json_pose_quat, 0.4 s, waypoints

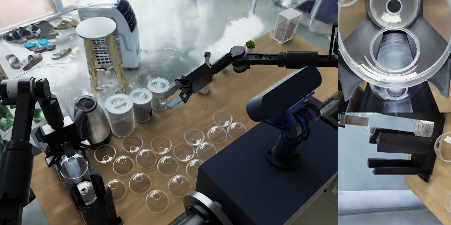R 500 -87 304, 12 94 -32, 15 -34 -93, 83. L 504 317 257, 1 2 -100, 7 100 2, 75. Camera -120 393 1114, 53 -42 -74, -62 -79 0
{"right": {"position": [0.500, -0.087, 0.304], "rotation": [0.575, -0.813, -0.026, -0.090], "gripper": 0.083}, "left": {"position": [0.504, 0.317, 0.257], "rotation": [0.003, 0.033, 0.999, 0.012], "gripper": 0.075}}

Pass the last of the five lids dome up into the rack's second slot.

{"right": {"gripper": 0.084}, "left": {"position": [0.504, 0.319, 0.130], "rotation": [0.004, 0.032, 0.999, 0.011]}}
